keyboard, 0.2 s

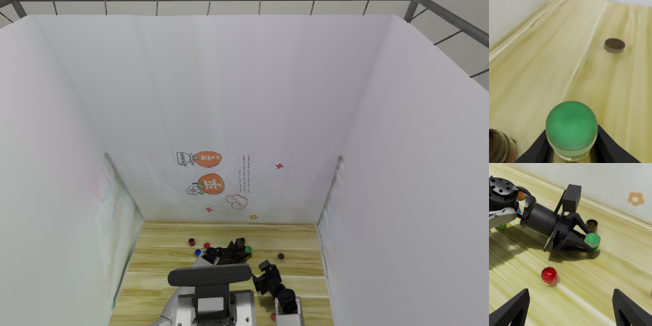R 55 1148 435, -46 50 73, 84 0 53, 70. L 2 1297 593, 86 42 29, 33 -1 -94, 34. Camera 1332, -1 72 69, 100 1 0

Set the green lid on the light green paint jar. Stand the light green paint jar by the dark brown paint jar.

L> d1 f10 x5
